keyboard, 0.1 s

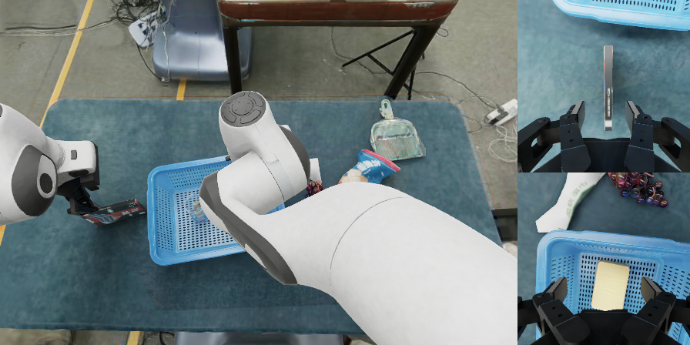R -13 695 294, 5 100 7, 28 6 -96, 85. L -411 687 247, 0 100 -1, 26 -1 -96, 47. Camera 853, -1 91 41, 100 1 0

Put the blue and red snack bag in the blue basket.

R> d15 w3 i1 q2 j1 L> x1
